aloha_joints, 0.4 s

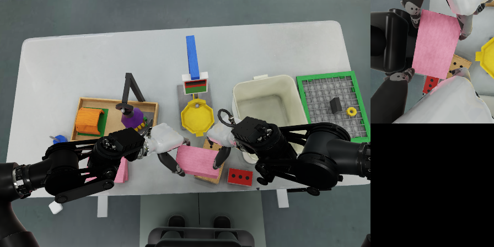R joints 112 -26 -27 108 -46 14 -25, 304 -58 104, -34 17 -93, 94 13 -32, 60, tips 42 85 228, 50 164 224, 11 109 168, -6 123 161, -22 138 155. L joints -68 36 -10 -109 71 -26 30, 297 52 70, -34 -35 -87, 94 -16 -30, 73, tips -55 73 231, -64 169 223, -16 105 170, 1 120 164, 17 134 159. Camera 160 -10 869, 29 5 -96, 1 -100 -5
[-1.184, 0.626, -0.168, -1.905, 1.243, -0.457, 0.516, 0.78, -0.055, 0.073, 0.231, -0.064, 0.169, 0.223, -0.016, 0.105, 0.170, 0.001, 0.120, 0.164, 0.017, 0.134, 0.159, 1.952, -0.450, -0.469, 1.878, -0.809, 0.245, -0.435, 0.63, 0.042, 0.085, 0.228, 0.050, 0.164, 0.224, 0.011, 0.109, 0.168, -0.006, 0.123, 0.161, -0.022, 0.138, 0.155]

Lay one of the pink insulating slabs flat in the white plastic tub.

[-1.183, 0.626, -0.168, -1.905, 1.243, -0.457, 0.516, 0.60, -0.055, 0.073, 0.231, -0.065, 0.170, 0.223, -0.016, 0.105, 0.170, 0.001, 0.120, 0.164, 0.017, 0.134, 0.159, 1.948, -0.440, -0.470, 1.876, -0.806, 0.247, -0.434, 0.67, 0.042, 0.084, 0.228, 0.050, 0.164, 0.224, 0.011, 0.109, 0.168, -0.006, 0.123, 0.161, -0.022, 0.138, 0.155]
